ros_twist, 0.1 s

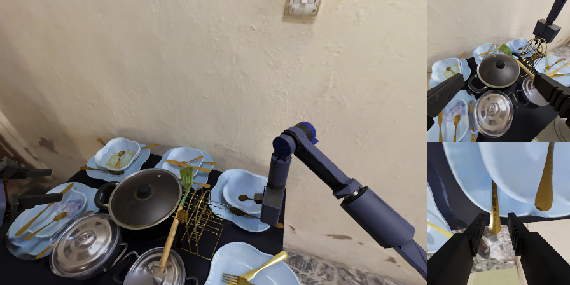R 678 -184 69, -3 -8 -100, 91 -40 0, 25. L 596 337 321, 58 -58 -57, -70 -71 0, 82. Base. Camera 359 1 626, 78 0 -63, 0 -100 0

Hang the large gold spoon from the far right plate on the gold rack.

right_twist: {linear: {x: 0.001, y: 0.003, z: -0.086}, angular: {x: 0.00, y: 0.00, z: -0.04}}
right_gripper: {position: 0.022}
left_twist: {linear: {x: 0.000, y: 0.000, z: 0.000}, angular: {x: 0.00, y: 0.00, z: 0.00}}
left_gripper: {position: 0.082}
cmd_vel: {linear: {x: 0.000, y: 0.000}, angular: {z: 0.00}}
